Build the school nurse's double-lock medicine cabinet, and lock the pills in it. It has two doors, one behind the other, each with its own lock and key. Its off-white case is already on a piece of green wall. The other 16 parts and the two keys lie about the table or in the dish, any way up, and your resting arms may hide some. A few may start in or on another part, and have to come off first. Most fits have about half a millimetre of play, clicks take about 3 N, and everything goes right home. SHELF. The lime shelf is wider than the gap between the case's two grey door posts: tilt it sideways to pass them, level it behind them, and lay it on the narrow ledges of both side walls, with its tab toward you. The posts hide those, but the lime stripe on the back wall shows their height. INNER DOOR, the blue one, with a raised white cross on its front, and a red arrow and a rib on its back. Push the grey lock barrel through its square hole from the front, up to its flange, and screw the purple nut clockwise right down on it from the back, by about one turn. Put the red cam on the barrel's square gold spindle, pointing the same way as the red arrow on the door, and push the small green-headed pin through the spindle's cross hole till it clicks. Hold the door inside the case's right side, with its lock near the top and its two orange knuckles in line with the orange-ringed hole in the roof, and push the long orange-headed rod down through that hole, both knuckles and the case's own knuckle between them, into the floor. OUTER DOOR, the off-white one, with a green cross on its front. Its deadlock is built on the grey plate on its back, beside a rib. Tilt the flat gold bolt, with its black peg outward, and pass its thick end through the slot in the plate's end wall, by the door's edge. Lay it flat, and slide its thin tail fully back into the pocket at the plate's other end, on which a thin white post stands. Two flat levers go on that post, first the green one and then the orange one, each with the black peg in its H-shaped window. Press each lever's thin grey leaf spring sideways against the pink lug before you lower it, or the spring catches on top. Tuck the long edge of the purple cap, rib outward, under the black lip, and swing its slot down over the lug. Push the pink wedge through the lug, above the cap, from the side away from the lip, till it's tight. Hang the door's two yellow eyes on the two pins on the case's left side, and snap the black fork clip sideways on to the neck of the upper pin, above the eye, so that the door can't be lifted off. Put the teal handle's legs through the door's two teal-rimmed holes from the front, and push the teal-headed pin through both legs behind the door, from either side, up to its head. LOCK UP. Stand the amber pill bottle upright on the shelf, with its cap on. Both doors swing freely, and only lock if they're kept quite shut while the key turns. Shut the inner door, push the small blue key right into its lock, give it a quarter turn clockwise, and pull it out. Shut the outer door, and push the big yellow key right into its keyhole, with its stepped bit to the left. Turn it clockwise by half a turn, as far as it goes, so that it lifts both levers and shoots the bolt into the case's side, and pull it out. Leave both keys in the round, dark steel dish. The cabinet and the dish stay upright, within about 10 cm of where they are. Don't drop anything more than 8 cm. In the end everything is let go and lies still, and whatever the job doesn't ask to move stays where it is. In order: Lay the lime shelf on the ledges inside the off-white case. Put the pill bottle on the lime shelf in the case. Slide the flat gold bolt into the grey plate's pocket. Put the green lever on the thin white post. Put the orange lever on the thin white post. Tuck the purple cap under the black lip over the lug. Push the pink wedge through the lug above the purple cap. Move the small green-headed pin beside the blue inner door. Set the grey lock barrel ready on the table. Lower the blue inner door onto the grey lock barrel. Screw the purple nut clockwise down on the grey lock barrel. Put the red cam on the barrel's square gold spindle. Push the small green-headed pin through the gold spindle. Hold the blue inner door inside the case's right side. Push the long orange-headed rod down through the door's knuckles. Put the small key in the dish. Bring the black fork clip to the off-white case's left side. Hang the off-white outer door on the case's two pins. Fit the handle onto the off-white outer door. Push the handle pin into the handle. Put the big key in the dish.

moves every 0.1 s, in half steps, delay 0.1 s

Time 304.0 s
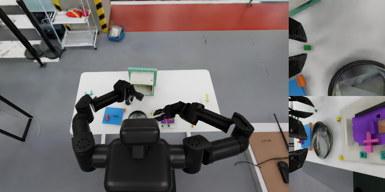C560 R515783366429570502497499400020e618706308 L469810408500600499451499413026e414722346

L501514496
L500506498
L498502500
hold
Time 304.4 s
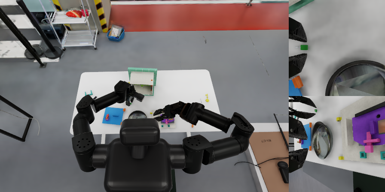C560 R515783366429570502497499400020e618706308 L469812408500600498451498413026e415722346

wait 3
L500500500500500500474
L500500500500500500474
L500500500500500500482
L500500500500500500490
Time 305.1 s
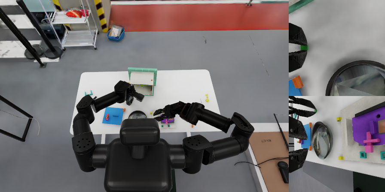C560 R515783366429570502497499400020e617706309 L469812408500600498451498413011e415722346

L500500500500500500490
L500500500500500500490
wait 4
R471504506502500500506 L500480500
R441508510502502500506 L500462500
R429506510500500500505 L500452502
R431506510 L501454490
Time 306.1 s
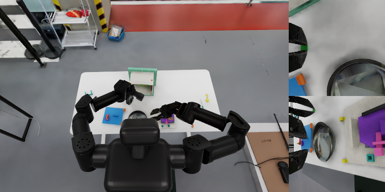C560 R507784367429571503496500400024e614709313 L469808407499600498451498413011e414721346

R429506514 L501454478
R433506513500502502500 L500458474
R435506513 L502462459
R435510515500502500500 L500464443
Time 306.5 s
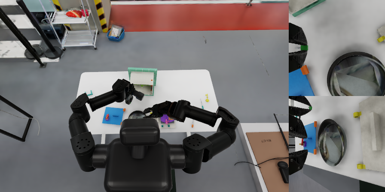C560 R493786369429570503496500400026e607715322 L469799403499600498451498413011e409718345

R433508513 L503466433
R459504510 L502480457
R457504510500502500500 L489492461500496500490
R444510516 L469494454500490500490
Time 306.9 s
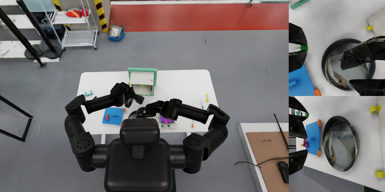C560 R482787371429571503495500400026e598720329 L469793393500600499452499412011e402718342

R431506512500502500500 L468496446498490500490
R435508515 L458504457500486500490e458490476
R433508513 L447514465500482498490e453492468
R433508515502502500500e438526521 L435520467500480500490
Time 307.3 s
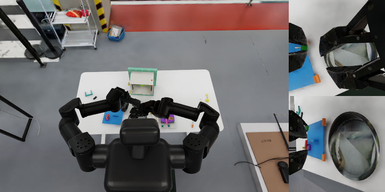C560 R469789374429571504494500400026e588725335 L461794384500600499461499408011e395717337

R461506509e461520509 L462512477500488500490
R461506508 L463512479498488500490
R447510513 L448514477500482498490
R437508511500502500500 L437520470500478500490
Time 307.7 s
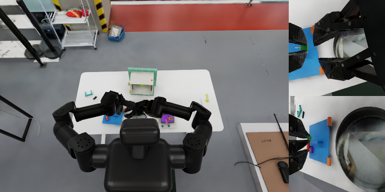C560 R458790376430571505493501400026e578728338 L451797380500600499471499404011e388717331

R461506509 L463512479500486500490
R469506508 L471510482500490498490
R469506510 L470508484500490498490
R469504508 L468510484498490500490
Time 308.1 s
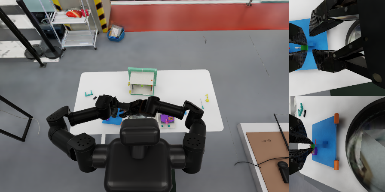C560 R449792377429571506492500400026e569730340 L442799376501600499481499402011e382717325

R475504508 L478506489500492500490
R481504507500502498500 L481506491500492500490
R485504506 L484504490
R487502506 L485504492500496500490
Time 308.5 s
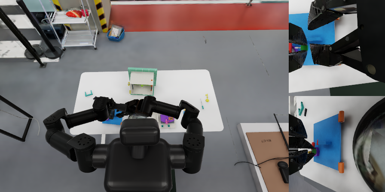C560 R444792378430571506492500400026e564731341 L437801373500600499487499401011e379717321

R486502504 L487504494500494500490
R486502504 L487504494
R486502504 L487502494500496498490
R491500505 L491502495
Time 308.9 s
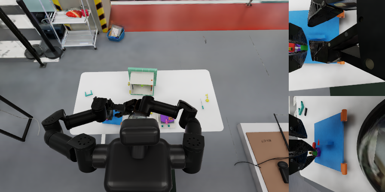C560 R442793378430571506491500400026e561731342 L434802372501600499490499401011e378716319

R497500505
hold
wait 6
L498504500500500502490
L494510501501502504490
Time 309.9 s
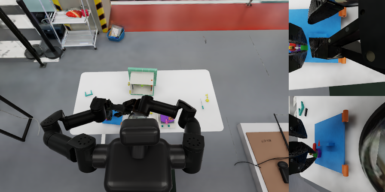C560 R441793379430571506491500400026e560731342 L433802372501600499491499400011e377716318

L494512501501504504490
L496506501
hold
hold
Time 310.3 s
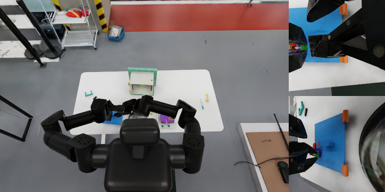C560 R441793379430571506491500400026e560731342 L433804372499600499489499401011e377716318

hold
L494500503
L488500504
L484500504
L486500504
L492500501
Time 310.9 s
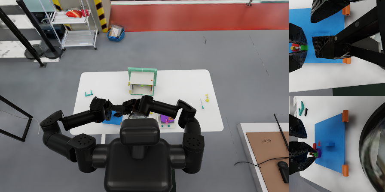C560 R441793379430571506491500400026e560731342 L431804372499600499489499401011e377716318

L496500501
hold
hold
L492500499
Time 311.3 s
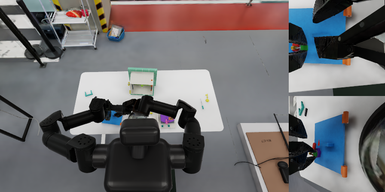C560 R441793379430571506491500400026e560731342 L430804373499600499489499401011e376715317

L486500500
L486500502
L488500502
L486500502
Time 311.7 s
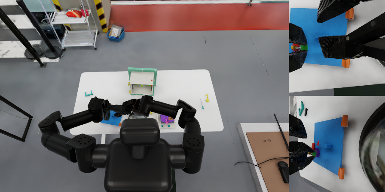C560 R441793379430571506491500400026e560731342 L428803373499600499489499401011e376715316

L486500502
L492500501
hold
hold
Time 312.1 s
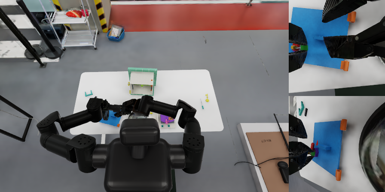C560 R441793379430571506491500400026e560731342 L426803373499600499489499401011e375714315

hold
L504500497500508502490
L506502497499516504490
L507502493499520504490
L507500495499522504490
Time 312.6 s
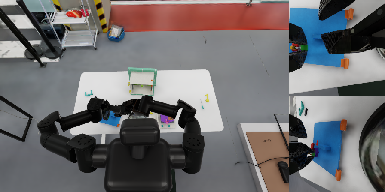C560 R441793379430571506491500400026e560731342 L427804373497600499481499402011e375714316

L503500494498512502490
hold
hold
hold
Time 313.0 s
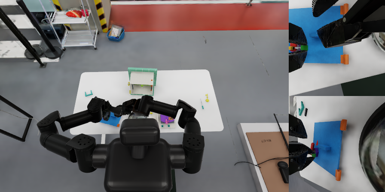C560 R441793379430571506491500400026e560731342 L428804372496600499474498403011e375713316

L496500501
L492500501
L488500504
L489500506
L493498505
L496498503
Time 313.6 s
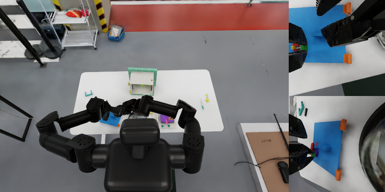C560 R441793379430571506491500400026e560731342 L426804372496600499474498403011e374712315

hold
hold
L494500503
L489500506
L487500506
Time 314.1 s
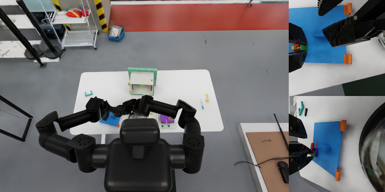C560 R441793379430571506491500400026e560731342 L425804372496600499474498403011e374712315

L486498504
L486498504
L489500506
L494500503
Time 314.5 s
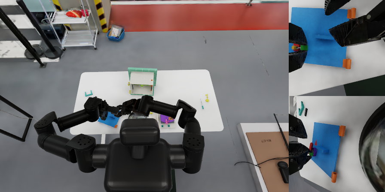C560 R441793379430571506491500400026e560731342 L422804373496600499474498403011e373711314

hold
hold
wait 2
L506500497500510500490
L509500493500520500490
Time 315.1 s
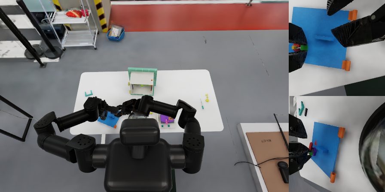C560 R441793379430571506491500400026e560731342 L422804373496600499473498404011e373711314

L509502489500522500490
L505502491500514500490
L501502496
hold
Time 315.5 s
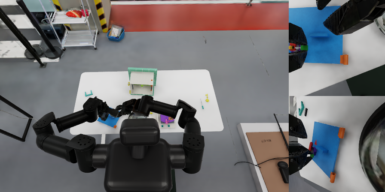C560 R441793379430571506491500400026e560731342 L424804372496600500462498407011e372710313

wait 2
L496500501
L492500503
L489500506
L489500506
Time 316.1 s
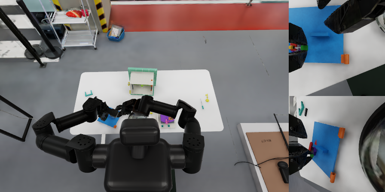C560 R441793379430571506491500400026e560731342 L423804372496600500462498408011e372710312

L493498505
L496500503
hold
hold
